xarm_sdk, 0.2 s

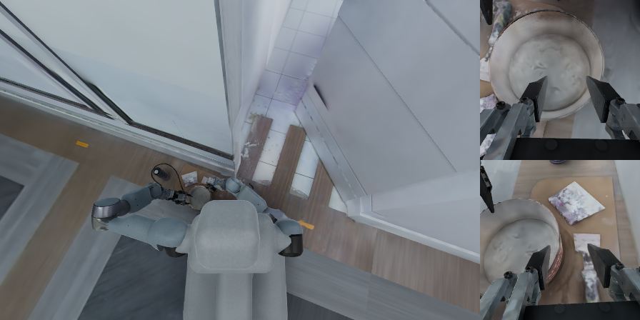R 336 212 116, 16 67 -72, 96 -28 -4, 47. L 225 320 116, -7 -59 -81, -99 14 -2, 46. Camera 37 -33 1549, 32 0 -95, 0 -100 -1
right.set_servo_cartesian([335.7, 211.8, 115.8, -177.1, -43.6, 72.0])
right.set_gripper_position(395)
left.set_servo_cartesian([224.9, 320.1, 116.4, -178.9, -36.2, -98.8])
left.set_gripper_position(383)

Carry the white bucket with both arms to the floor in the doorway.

right.set_servo_cartesian([333.3, 225.3, 115.4, -175.8, -45.4, 71.5])
right.set_gripper_position(398)
left.set_servo_cartesian([207.4, 315.5, 116.7, -177.8, -39.1, -102.0])
left.set_gripper_position(389)
